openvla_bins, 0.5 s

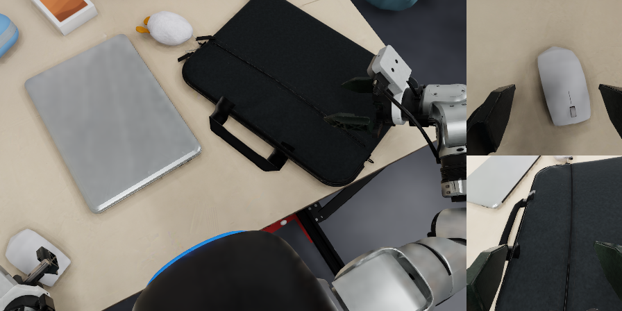R 178 -89 667, -80 -12 58, 47 -72 51, 80. L -324 177 610, -49 -27 83, 70 -69 19, 80. Camera 695, 0 -38 -93

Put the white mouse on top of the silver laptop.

128 128 128 128 129 128 255 134 124 139 116 106 94 255
